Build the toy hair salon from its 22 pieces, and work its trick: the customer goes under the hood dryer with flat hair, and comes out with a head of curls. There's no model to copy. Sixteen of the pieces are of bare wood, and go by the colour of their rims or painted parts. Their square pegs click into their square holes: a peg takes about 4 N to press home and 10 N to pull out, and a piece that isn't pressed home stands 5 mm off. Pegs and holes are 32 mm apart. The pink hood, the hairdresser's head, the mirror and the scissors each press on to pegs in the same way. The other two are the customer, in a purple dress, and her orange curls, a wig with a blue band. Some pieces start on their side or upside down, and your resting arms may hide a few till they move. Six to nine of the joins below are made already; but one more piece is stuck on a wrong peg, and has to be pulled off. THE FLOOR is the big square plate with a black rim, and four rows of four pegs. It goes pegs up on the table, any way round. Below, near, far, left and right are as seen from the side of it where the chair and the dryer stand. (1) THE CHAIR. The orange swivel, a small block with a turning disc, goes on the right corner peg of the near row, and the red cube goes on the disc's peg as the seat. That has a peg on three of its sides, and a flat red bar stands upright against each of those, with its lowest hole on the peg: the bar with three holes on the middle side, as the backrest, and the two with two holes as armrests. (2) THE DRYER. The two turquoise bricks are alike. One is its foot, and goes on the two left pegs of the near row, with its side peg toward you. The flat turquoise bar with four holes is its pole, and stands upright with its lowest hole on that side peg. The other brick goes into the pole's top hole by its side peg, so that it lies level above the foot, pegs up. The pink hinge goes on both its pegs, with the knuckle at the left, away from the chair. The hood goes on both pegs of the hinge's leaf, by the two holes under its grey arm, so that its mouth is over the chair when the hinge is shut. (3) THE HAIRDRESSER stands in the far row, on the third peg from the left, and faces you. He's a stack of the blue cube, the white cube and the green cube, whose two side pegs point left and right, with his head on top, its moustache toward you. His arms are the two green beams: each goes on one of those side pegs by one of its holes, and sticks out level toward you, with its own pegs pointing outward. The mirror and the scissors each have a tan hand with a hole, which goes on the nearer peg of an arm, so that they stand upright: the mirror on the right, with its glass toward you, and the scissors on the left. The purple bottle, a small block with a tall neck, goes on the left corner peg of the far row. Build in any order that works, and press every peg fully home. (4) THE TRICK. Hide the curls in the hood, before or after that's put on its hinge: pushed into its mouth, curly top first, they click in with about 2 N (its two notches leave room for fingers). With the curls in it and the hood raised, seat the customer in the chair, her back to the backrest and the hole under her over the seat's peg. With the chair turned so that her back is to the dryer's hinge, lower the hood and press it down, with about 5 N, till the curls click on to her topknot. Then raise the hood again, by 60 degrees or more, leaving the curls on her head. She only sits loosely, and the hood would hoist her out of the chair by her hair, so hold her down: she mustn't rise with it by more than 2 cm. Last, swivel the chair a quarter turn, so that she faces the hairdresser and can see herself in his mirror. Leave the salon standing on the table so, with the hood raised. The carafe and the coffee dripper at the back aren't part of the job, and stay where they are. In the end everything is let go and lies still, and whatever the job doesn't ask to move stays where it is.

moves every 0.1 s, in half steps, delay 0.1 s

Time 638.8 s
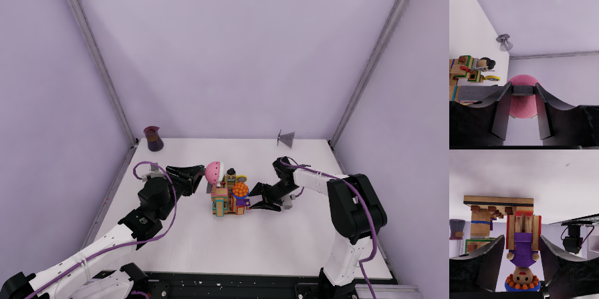C545 R529689359441581499505503400052 L481635361533507594514401503034

R560484504538478482500
R551476499552472477500
R538472485562468469500
R535478476565466463500
